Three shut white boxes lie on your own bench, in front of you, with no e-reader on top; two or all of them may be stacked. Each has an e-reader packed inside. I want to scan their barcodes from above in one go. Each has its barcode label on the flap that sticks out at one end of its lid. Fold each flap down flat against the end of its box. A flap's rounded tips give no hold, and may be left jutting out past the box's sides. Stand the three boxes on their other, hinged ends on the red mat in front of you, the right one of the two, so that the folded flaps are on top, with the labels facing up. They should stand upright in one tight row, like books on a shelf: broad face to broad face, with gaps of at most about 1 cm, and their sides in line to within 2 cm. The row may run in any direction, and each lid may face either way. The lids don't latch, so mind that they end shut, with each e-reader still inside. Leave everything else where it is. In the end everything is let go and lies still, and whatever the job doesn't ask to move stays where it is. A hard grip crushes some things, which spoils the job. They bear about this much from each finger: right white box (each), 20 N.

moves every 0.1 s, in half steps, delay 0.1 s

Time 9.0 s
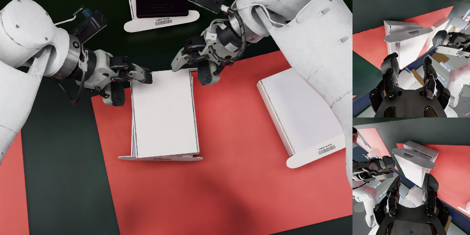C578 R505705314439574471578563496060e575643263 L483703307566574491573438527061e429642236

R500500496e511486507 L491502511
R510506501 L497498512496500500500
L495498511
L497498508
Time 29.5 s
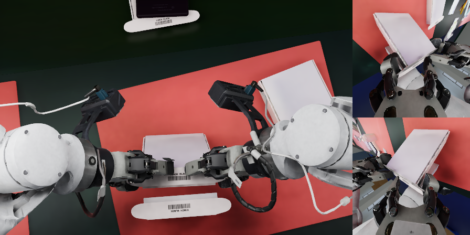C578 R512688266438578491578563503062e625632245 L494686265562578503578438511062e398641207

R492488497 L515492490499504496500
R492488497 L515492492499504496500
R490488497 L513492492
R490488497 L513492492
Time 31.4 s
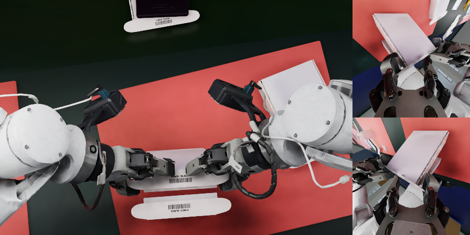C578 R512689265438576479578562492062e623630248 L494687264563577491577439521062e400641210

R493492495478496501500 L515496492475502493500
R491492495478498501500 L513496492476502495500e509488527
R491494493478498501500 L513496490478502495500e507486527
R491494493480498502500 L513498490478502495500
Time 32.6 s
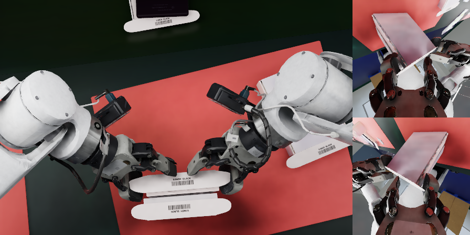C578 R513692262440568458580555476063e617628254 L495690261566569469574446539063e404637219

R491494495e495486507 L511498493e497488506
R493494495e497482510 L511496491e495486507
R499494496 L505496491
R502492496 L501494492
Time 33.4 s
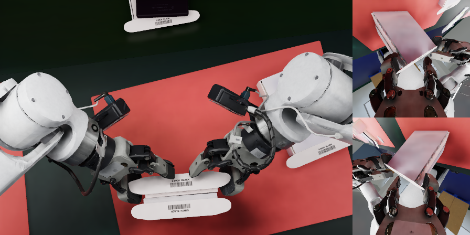C578 R514692262440567457579557477061e618625254 L494690260567567469574445539061e402635219

R510496501 L490496497e490480501
R504496499e502486502 L492500501
R502496498e500486504
hold
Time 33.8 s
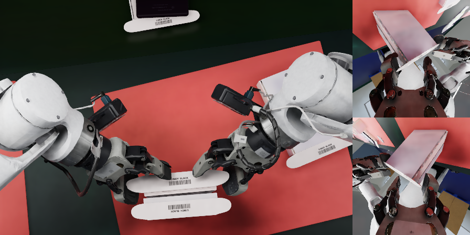C578 R515692262439567457579557477061e619624254 L493690260567567468574445539061e401633219

hold
hold
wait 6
R510500503502498500500 L499498508506500501500
R521498507506496501500 L496498516510500501500
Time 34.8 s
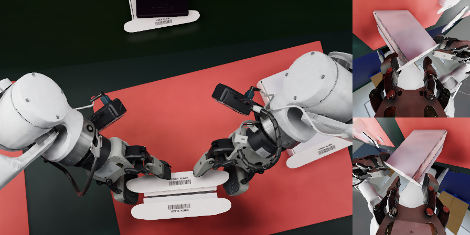C578 R516691262440567457579557477061e619623253 L493690260567567469574445539061e401633219

R541496511512494501500 L492496529518500502500
R557496515516492502500 L489494541524500503500
R568496517518490502500 L488492547526502501500
R570496517520490502500 L488492547528502501500
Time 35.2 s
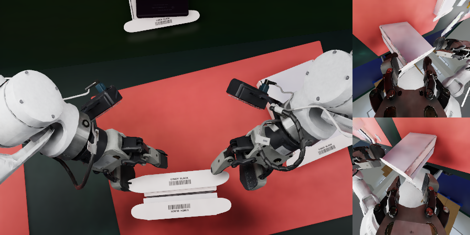C578 R524691264441570460579559487061e624620250 L491689267566572478575441531061e400631219

R571500515520490504500 L490498545528500503500
R569504513518490504500 L493500537526500503500
R569516511518492502500 L498512532526502501500
R567524510518492504500 L501524528526502501500
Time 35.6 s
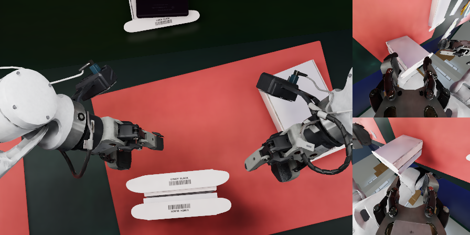C578 R538691268442574466578563502061e631617242 L489689276565576492576437519061e399631219

R554522505512492503500 L502526516518500502500
R554528507512494501500 L502532514516500502500
R560536507514492504500e518512466 L502538518520500502500
R564538506512494503500e519512464 L502542516518500502500
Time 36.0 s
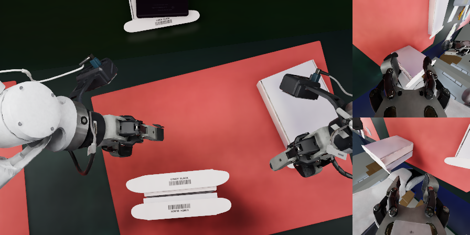C578 R549696270441575470575564514061e636617235 L489694281563577505577436509061e399632217

R560540505512494503500 L504544515518502502500
R560540505512494503500 L506546517520502502500
R556540507512496503500 L506542513516502502500
R534526504506498501500 L506526503508500499500
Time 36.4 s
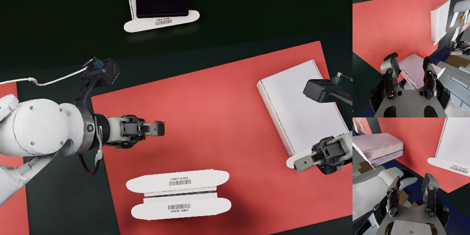C578 R561703271440576474572565524061e639618230 L489702286562577515578437499061e400635216

R526522501504498500500 L504522502506500499500
R526520503506496503500 L501524506508500501500
R530524502506498501500 L501526506508500503500
R526520503 L506520503506502501500
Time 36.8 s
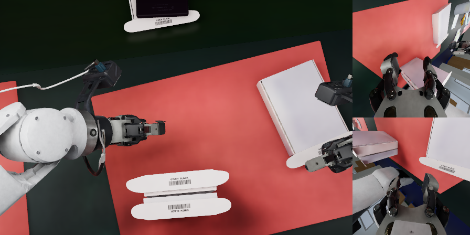C578 R566707272440576476570565529061e640618228 L489707288562576520578438495061e401637215

R520516500502498500500 L506516501504502500500
R514512502 L502512500504500500500e505514493
R512512499502500500500 L504510500e505514493
R512510501 L506508501502500498500
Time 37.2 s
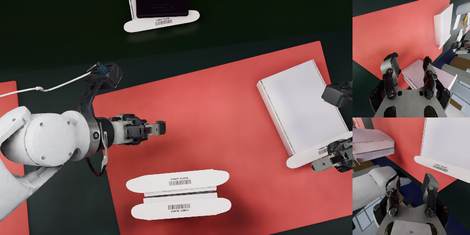C578 R569709273439576477570565531061e640618227 L490710289561576523578438493061e402639215

R512510499502500500500 L506508503
R512510501 L502510502504500500500
R512512499502498500500 L504510502
R508508499 L504508497
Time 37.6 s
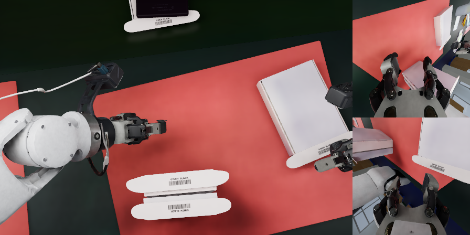C578 R571711273439576478569565533061e640618227 L490711290562575525578438492061e402640215

R504506499 L504504497
L502502496
L502502498
L502502498
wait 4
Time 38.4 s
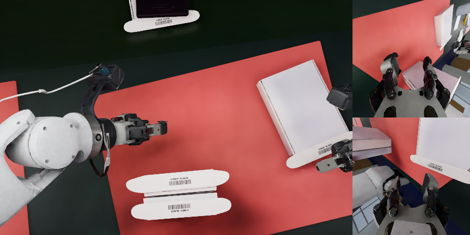C578 R572712273439576478569564533061e640619227 L490712289562575525578438491061e402640215

Re501518490
Re503536478
Re501546472
R503504494e498556466
R505506491e495570459
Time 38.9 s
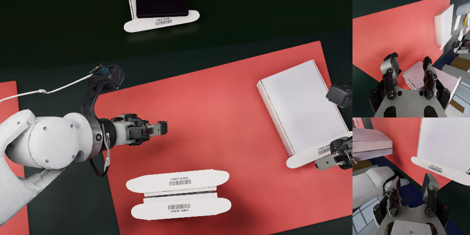C578 R571711274438576479568565534061e640624224 L490712289562575525578438491061e402640215

R511508489e490584450
R516508488e483598441
R520508488497504496500e476610435
R526510489497506496500e469620428
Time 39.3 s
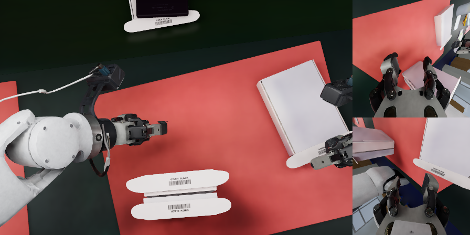C578 R569710274438576478567565537061e639631222 L490712289562575525578438491061e402640215

R530510488495508495500e459624424
R536510486495510495500e449628421
R540512487495512495500e458602430
R542512485495514495500e469572440
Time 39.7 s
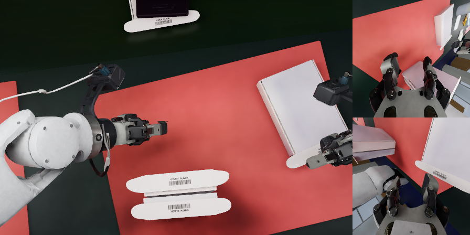C578 R567710275439576477565565539061e635643218 L490712289562575525578438491061e402640215

R542512485493514495500
R534512484495510495500
R532510488495506495500
R530510488495506495500
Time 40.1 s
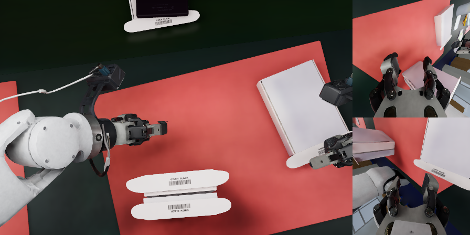C578 R568710274438575478566565536061e631651213 L490712289562575525578438491061e402640215

R530510488495506495500
R530510488495506493500
R521508491497504496500
R513504494
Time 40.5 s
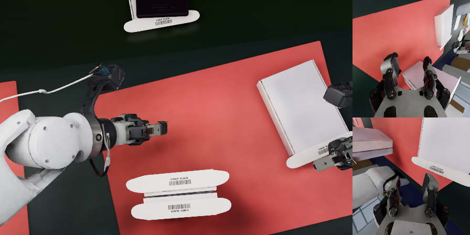C578 R571711273439576478568565534061e631651212 L490712289562575525578438491061e402640215

R508502497
R504500499
hold
hold
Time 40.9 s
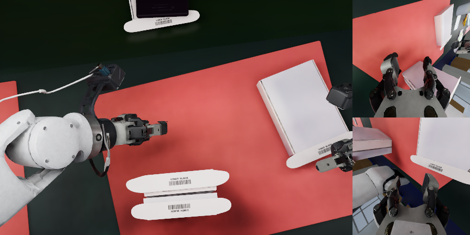C578 R572712273439576478569565533061e631651211 L490712289562575525578438491061e402640215

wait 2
R502516500
R502532500
R500548502502500502500e503492508
R500554504e506488513
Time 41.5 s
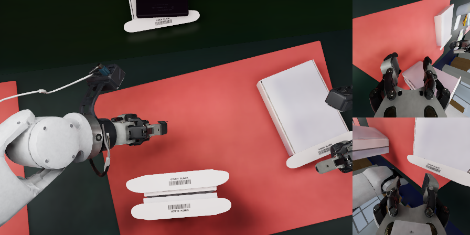C578 R572716273439576478569565534061e631652212 L490712289562575525578438491061e402640215

R503544506502500500500
R496528514
R489514521504500502500
R487510523e503486527
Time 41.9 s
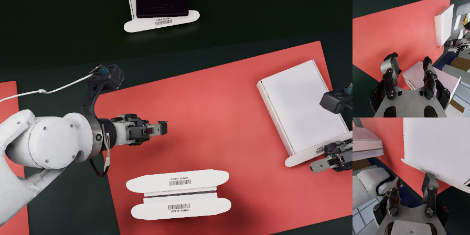C578 R572723274439576479568564535061e631651214 L490712289562575525578438491061e402640215

R492504517e511474524
R501500508
R508486501
R513476494
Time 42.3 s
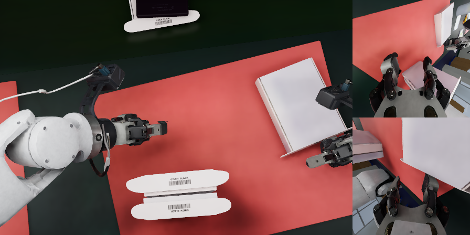C578 R571724276438576480568565535060e632648217 L490712289562575525578438491061e402641215

R520458500502502496500e530448500
R525444511503502494500e531440508
R530460536505500491500
R528484554505500489500
